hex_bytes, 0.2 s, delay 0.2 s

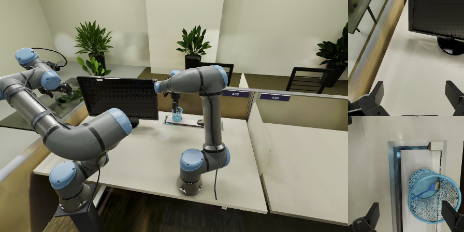R 17 793 1226, 0 100 0, 18 0 98, 88. L -631 491 897, -8 87 48, 99 1 14, 88. Camera 921, 0 57 82, 100 0 0

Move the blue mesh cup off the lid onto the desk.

7DF81087D80080080051F800800800800800800000
